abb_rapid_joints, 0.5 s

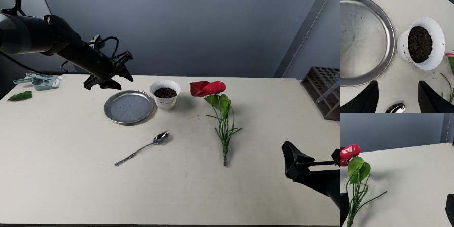R joints 1 1 -1 11 21 -4, 176 -306 189, 96 -9 -26, -11 -99 -10, 100. L joints -2 103 -77 -34 42 -7, 432 139 179, 42 -43 -80, 16 -83 53, 42. Camera -12 -2 487, 70 -1 -71, 0 -100 2
T_ROB_R: MoveAbsJ [1.0,1.1,-0.7,10.8,21.3,-3.8], vmax, fine, tool0;
T_ROB_R: g_MoveTo 99.8;
T_ROB_L: MoveAbsJ [-1.7,103.5,-77.4,-34.0,41.9,-6.6], vmax, fine, tool0;
T_ROB_L: g_MoveTo 42.5;

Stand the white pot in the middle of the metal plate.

T_ROB_L: MoveAbsJ [-4.0,121.2,-94.3,-37.2,45.9,-10.1], vmax, fine, tool0;
T_ROB_L: g_MoveTo 40.1;
